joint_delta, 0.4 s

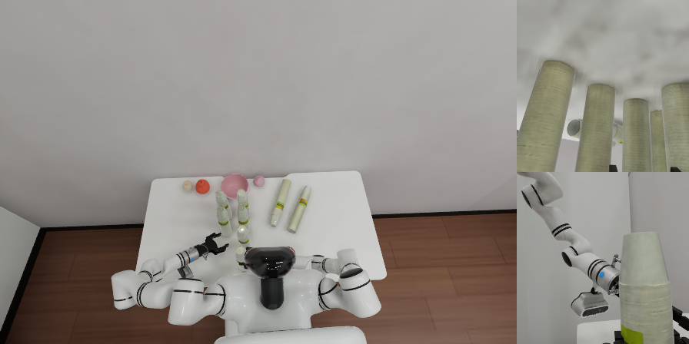R joints 27 117 -172 -35 -161 67 196, 209 103 162, 14 99 0, 99 -14 1, 50. L joints -8 -74 154 64 -11 50 146, 297 201 135, 49 -76 -42, 82 57 -6, 59. Camera -124 31 1406, 52 -1 -85, -5 -100 -2

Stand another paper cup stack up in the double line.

R500500498500499502501494 L499500501501501499500501
